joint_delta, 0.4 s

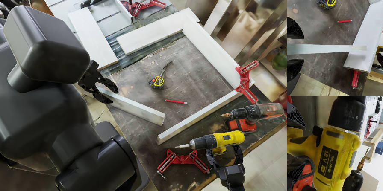R joints 7 -24 -30 -79 1 -23 79, 399 -373 92, 57 70 -42, 82 -49 30, 74. L joints 47 31 -10 -156 -20 43 -46, 193 73 104, 32 -65 -69, -90 -43 0, 43. Camera 52 -307 950, 27 32 -91, 77 -64 0

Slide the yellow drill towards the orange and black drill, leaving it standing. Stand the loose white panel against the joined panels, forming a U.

R499504502499501504494460 L503488504510497483494457
